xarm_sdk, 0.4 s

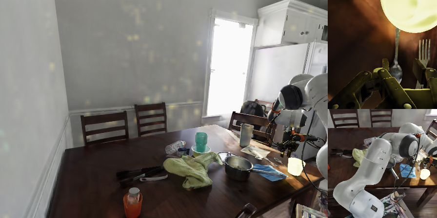R 696 158 69, -2 0 -100, -69 73 1, 43. Camera -560 196 592, 76 60 -23, 62 -78 2
arm.set_servo_cartesian([695.6, 157.6, 69.0, 179.2, -0.6, -136.7])
arm.set_gripper_position(412)

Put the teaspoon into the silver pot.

arm.set_servo_cartesian([693.1, 155.9, 19.2, 180.1, -0.2, -139.0])
arm.set_gripper_position(408)
